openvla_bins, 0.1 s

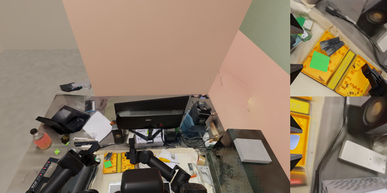R -132 481 1224, -26 29 92, 96 1 27, 37. L -357 469 1080, 28 45 85, 64 57 -51, 54. Camera 1253, 2 -68 -73

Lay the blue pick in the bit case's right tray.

135 124 121 129 132 133 89 128 128 128 128 128 128 130
